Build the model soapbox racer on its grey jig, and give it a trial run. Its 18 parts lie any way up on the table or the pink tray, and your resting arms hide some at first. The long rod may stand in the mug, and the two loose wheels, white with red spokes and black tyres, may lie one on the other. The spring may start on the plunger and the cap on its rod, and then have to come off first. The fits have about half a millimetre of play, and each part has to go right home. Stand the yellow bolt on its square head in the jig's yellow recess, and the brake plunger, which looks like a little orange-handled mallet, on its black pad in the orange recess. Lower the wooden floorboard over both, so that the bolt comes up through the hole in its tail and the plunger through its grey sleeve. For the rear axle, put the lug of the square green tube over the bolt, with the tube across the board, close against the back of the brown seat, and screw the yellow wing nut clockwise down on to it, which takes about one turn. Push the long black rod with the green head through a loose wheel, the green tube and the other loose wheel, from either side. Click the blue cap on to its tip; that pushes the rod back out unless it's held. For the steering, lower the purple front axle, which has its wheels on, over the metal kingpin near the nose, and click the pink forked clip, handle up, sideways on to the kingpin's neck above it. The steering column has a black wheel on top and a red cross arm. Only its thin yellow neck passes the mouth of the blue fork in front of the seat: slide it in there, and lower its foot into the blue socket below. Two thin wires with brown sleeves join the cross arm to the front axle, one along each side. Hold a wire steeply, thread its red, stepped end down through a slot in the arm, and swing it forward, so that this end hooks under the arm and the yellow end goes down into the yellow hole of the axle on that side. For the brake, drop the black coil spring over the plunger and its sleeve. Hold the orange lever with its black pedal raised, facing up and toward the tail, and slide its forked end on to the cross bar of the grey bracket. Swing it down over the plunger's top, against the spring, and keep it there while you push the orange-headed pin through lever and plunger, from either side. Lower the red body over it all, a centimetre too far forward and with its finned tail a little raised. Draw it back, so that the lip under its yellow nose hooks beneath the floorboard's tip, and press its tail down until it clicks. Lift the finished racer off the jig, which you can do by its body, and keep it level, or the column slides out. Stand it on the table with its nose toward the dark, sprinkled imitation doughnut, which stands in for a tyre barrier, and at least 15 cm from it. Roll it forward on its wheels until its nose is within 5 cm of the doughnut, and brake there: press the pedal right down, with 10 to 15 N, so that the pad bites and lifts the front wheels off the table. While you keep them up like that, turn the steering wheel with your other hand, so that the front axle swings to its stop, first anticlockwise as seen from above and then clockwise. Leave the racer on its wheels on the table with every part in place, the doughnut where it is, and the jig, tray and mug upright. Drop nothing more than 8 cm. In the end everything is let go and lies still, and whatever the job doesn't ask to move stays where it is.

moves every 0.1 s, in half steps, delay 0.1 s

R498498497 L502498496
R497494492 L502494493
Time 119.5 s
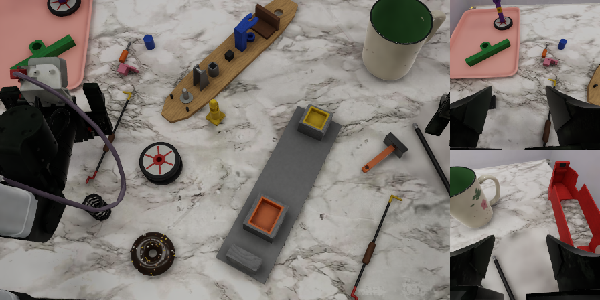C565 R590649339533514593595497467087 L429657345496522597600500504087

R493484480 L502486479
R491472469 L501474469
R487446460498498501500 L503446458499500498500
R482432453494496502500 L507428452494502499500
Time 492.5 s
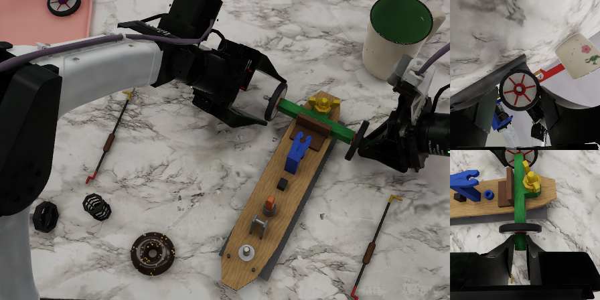C565 R545656325422548541552511585018 L512650342565575514540451577067

L497500500500500500520
L497500500500500500518
L494506495
L494512492494500505500
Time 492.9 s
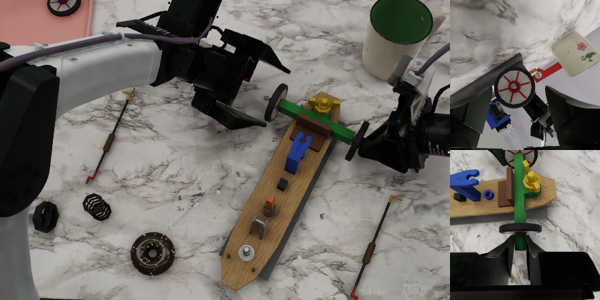C565 R545656325423548541552512584018 L512648343566573516539448576086

L494514489494502505500
L496514491494502505500
L491512494494500505500
L490510497
L483502500
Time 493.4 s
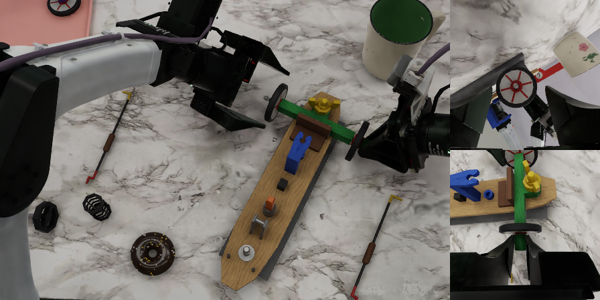C565 R545656325423548541552512584018 L512648343565574515539450577086

L478496504
L463486511501502502500
L452478513505506504500
L444474522512514509500
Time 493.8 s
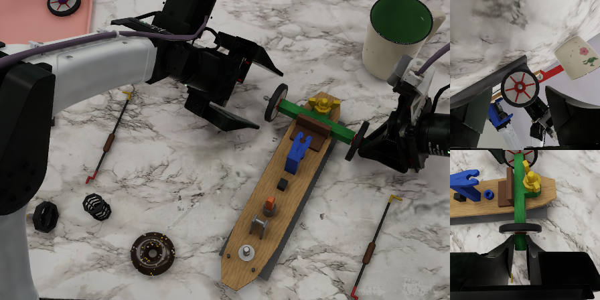C565 R545656325423548541552512584018 L508649344564576515539452578086

L442470526517522512500
L440476540527534522500
L436486551535544529500
L423504558541552541500
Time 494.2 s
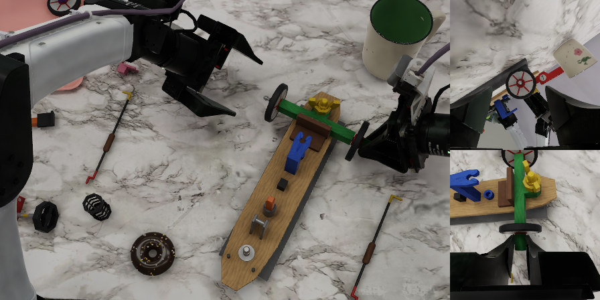C565 R545656325423548541552512584018 L500645348560578517548448571086

L411532562541558551500
L397552560540560560500
L390556563543564563500
L388550567545566563483
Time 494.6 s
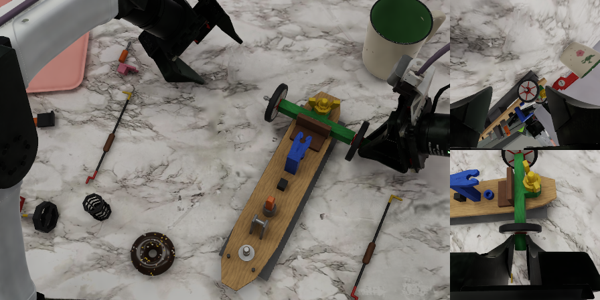C565 R545656325423548541552512584018 L488644358549584524571446544086

L387542573548568564483
L391540578547566562469
L392538579547566562481
L401536578545560559470
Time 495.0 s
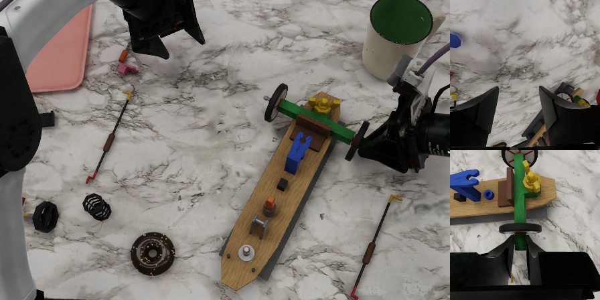C565 R545656325423548541552512584018 L473648367534588533592461509059

L409532579542556556482
L427526575539548545487
L443524571533542537500
L458524557525530526500
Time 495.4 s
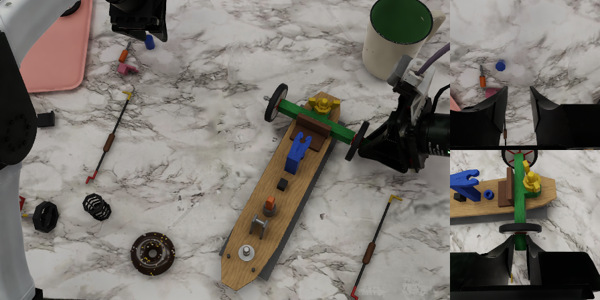C565 R545656325423548541552512584018 L459651375523588542597484481035

L470526543517522520500
L483528530511514514500
L490532523507510510500
L495534516502506506500
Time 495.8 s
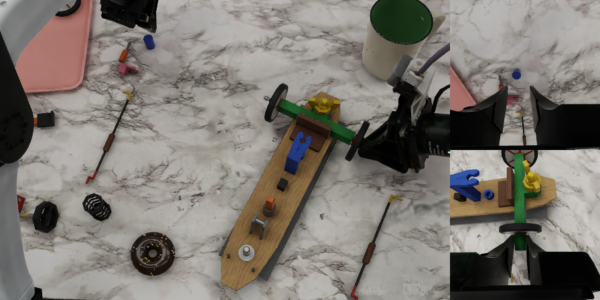C565 R545656325423548541552512584018 L454651380520586547595494470035

L495534514
L496534511
L496534511
L497530510
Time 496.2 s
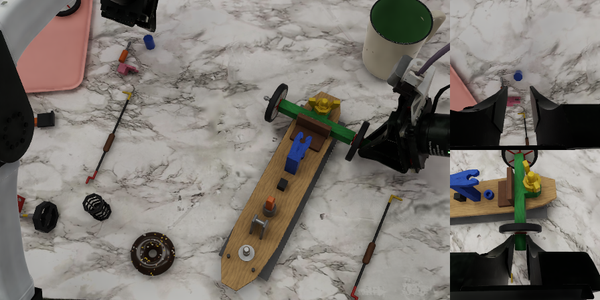C565 R545656325423548541552512584018 L454652380520585548595495468035

L496518508
L498504507
L499492506
L501490504
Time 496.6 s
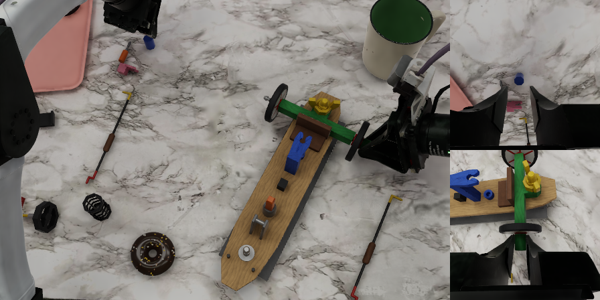C565 R545656325423548541552512584018 L453656381519586546595496468035

L501492502
L501492502
L501492502
L501492502
L501492502
L501492502
L500494500
L501500502
L500506503502498499500
L501520504502496499500
L502530506
L501536504
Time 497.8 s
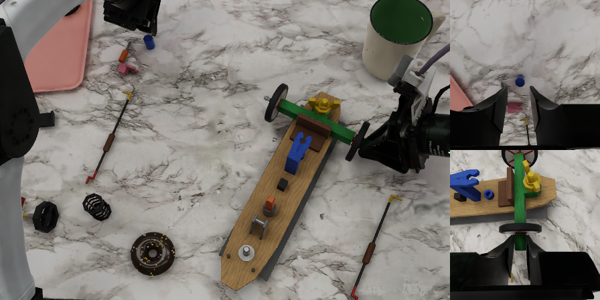C565 R545656325423548541552512584018 L453656382520585548595497468035

L500546497496496501500
L501554492493496500500
L502562489491496502500
L500560487490496500500
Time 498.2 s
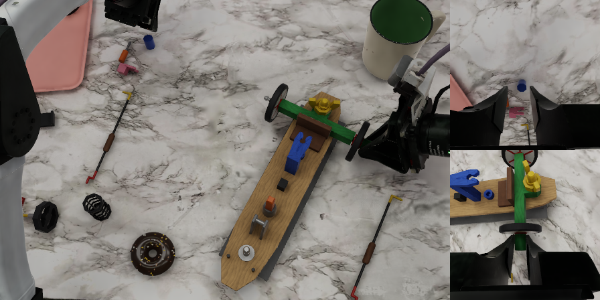C565 R545656325423548541552512584018 L454656384519584551595497468035

L502558486492496499500
L503554488492496499500
L503550488493496500500
L503544488493498500500
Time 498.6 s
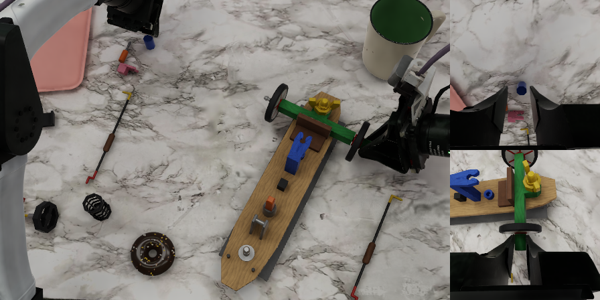C565 R545656325423548541552512584018 L454660384519584550595497469035

L502540489493498500500
L502540486492498499500
L501540484492498499500
L501538484493498500500
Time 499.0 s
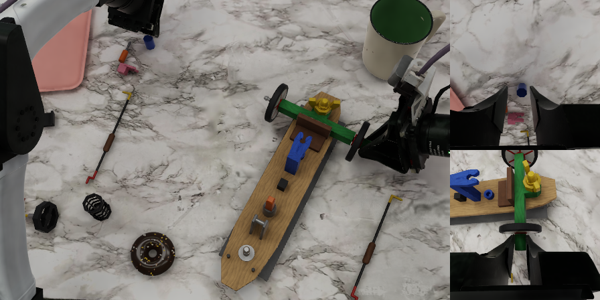C565 R545656325423548541552512584018 L454660385519584551595497469035

L502538483493498500500
L502534486493498500500
L501522492
L500508497
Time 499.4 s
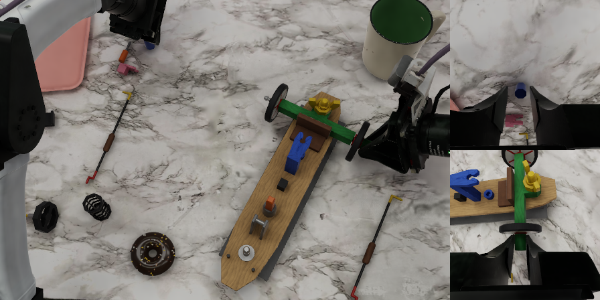C565 R545656325423548541552512584018 L453665383518586548595497470035

hold
L501494502
L500494500
L500494500
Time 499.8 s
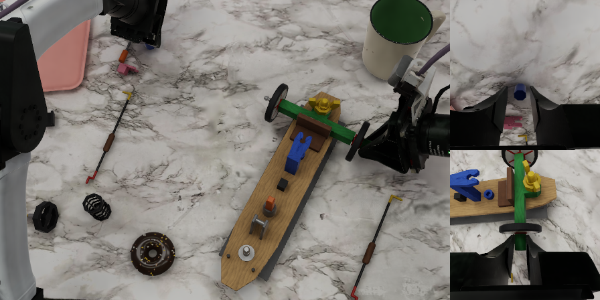C565 R545656325423548541552512584018 L453666383518586548595496470035

L500494500
L500494500
L500494500
L500494500
L500494500
L500494500
L500494500
L500494500
L500494500
L500494500
L500494500
L500494500
L500494500
L500494500
L500496500
L500496500
L500496500
L501494502
L501494502500500500473
L501494502500500500473
L501494502500500500481
L501494502502500499491
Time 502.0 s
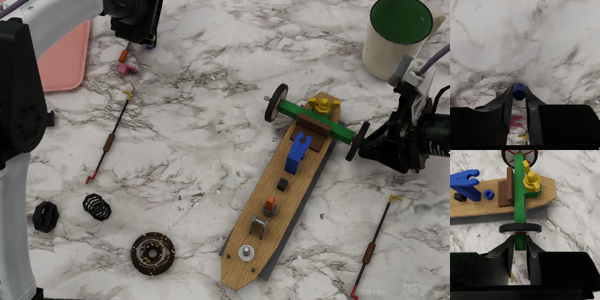C565 R545656325423548541552512584018 L453666382518586548595496470018

L501494502502500499491
L501494502502500499491
L500496503
L500496503
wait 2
L501490502
L500484500
L502468499499500498490
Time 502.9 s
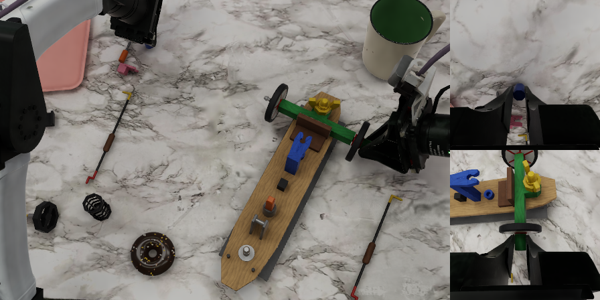C565 R545656325423548541552512584018 L453665383518586548595496470018

L503454498
L516440488493502488490
L527428479492502479490
L551430459480504460490
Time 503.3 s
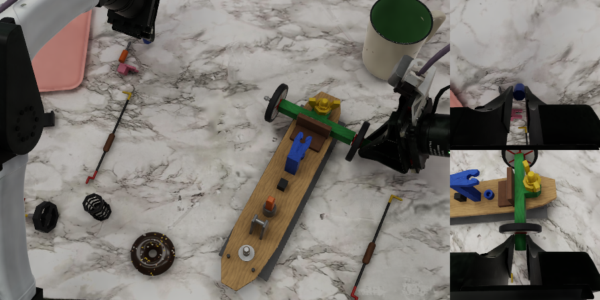C565 R545656325423548541552512584018 L454660382519586547595495470018

L572436443472506446490
L593450430462508426490
L604464416452510413490
L606476412446512403490
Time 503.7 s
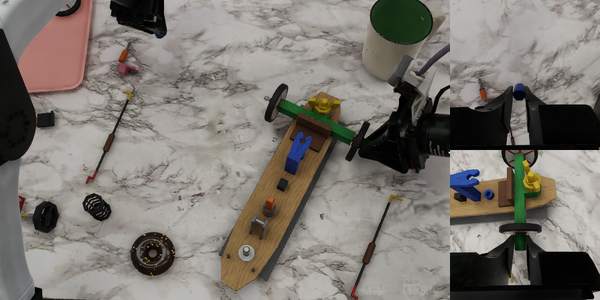C565 R545656325423548541552512584018 L463650376539583539591471469018

L608486408443514395490
L612494403440516390490
L618488408443516388490
L619478415448516389490
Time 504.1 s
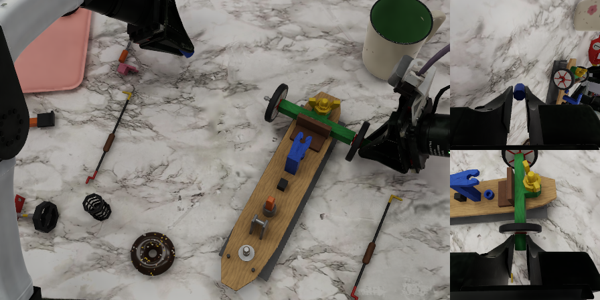C565 R545656325423548541552512584018 L475649364573566518568429480018

L614470422454516392490
L605468430463516405490
L600464437473518415490
L581478448482516433490
